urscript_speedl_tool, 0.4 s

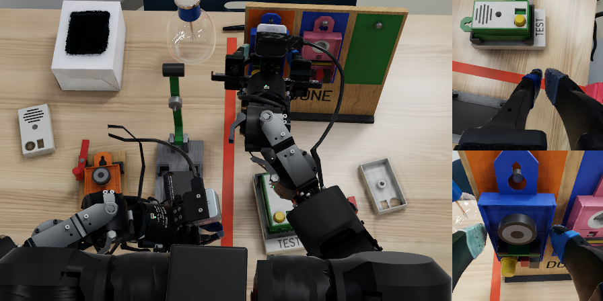R 67 817 558, 8 40 91, 100 0 -8, 60. L -11 886 277, 74 66 12, 16 0 -99, 4. Camera 1012, 0 91 42, 100 0 0

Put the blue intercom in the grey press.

speedl(in_tool([-0.006, -0.003, -0.012, 0.00, -0.01, 0.00]), a=5) # right
rq_move(201) # right
speedl(in_tool([0.000, 0.000, 0.000, 0.00, 0.00, 0.00]), a=5) # left
rq_move(246) # left
